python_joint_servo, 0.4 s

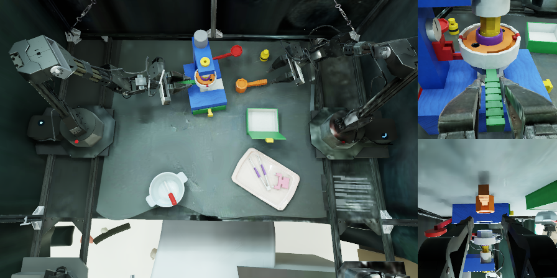R joints -75 5 49 72 61 -137, 212 -223 68, -17 81 -56, -98 -19 2, 37. L joints 33 8 60 24 -57 -8, 161 87 108, 21 -95 -22, -98 -22 0, 16. Camera -300 20 983, 27 -1 -96, 1 -100 1
right.servo_j([-1.305, 0.086, 0.861, 1.254, 1.058, -2.391])
right.gripper.move(0.037)
left.servo_j([0.583, 0.134, 1.054, 0.411, -0.997, -0.140])
left.gripper.move(0.016)

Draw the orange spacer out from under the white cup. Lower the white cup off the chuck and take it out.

right.servo_j([-1.304, 0.074, 0.853, 1.257, 1.059, -2.381])
right.gripper.move(0.038)
left.servo_j([0.583, 0.211, 1.056, 0.398, -1.053, -0.103])
left.gripper.move(0.000)
